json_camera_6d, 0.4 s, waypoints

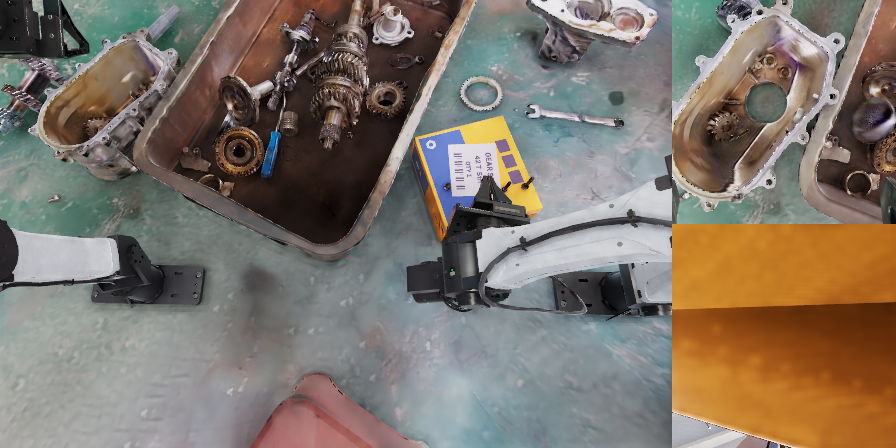R 237 -61 639, 22 -79 58, -98 -18 13, 5. L -390 -239 544, 9 -13 99, 100 2 -9, 98. Camera 705, -8 -31 -95
{"right": {"position": [0.237, -0.061, 0.639], "rotation": [-0.003, 0.593, 0.805, -0.975, -0.179, 0.128], "gripper": 0.005}, "left": {"position": [-0.390, -0.239, 0.544], "rotation": [0.007, -0.992, -0.128, 0.996, 0.019, -0.088], "gripper": 0.098}}

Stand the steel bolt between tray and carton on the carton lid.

{"right": {"position": [0.243, -0.056, 0.655], "rotation": [0.016, 0.595, 0.803, -0.972, -0.179, 0.151], "gripper": 0.000}, "left": {"position": [-0.390, -0.239, 0.544], "rotation": [0.007, -0.992, -0.129, 0.996, 0.018, -0.088], "gripper": 0.098}}
